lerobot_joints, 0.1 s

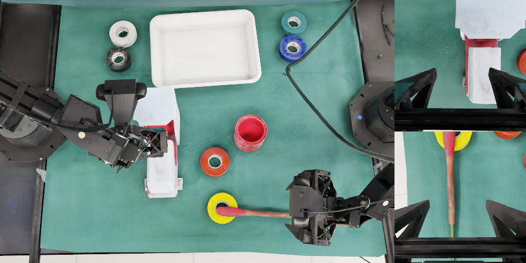R joints 52 0 31 -36 49 79, -234 -174 116, 8 50 -86, 99 -10 4, 69. L joints -28 -2 13 16 88 -121, -95 167 183, 32 1 -95, 3 -100 0, 70. Camera -310 29 996, 28 0 -96, -1 -100 -1
{"right_j1.pos": 52.1, "right_j2.pos": -0.4, "right_j3.pos": 31.0, "right_j4.pos": -36.3, "right_j5.pos": 49.0, "right_j6.pos": 78.8, "right_grip.pos": 99, "left_j1.pos": -27.9, "left_j2.pos": -1.6, "left_j3.pos": 13.3, "left_j4.pos": 16.1, "left_j5.pos": 87.7, "left_j6.pos": -121.0, "left_grip.pos": 100}

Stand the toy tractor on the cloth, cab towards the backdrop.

{"right_j1.pos": 52.7, "right_j2.pos": -0.9, "right_j3.pos": 30.2, "right_j4.pos": -36.5, "right_j5.pos": 49.2, "right_j6.pos": 79.0, "right_grip.pos": 100, "left_j1.pos": -27.9, "left_j2.pos": -1.6, "left_j3.pos": 13.3, "left_j4.pos": 16.1, "left_j5.pos": 87.7, "left_j6.pos": -121.0, "left_grip.pos": 100}
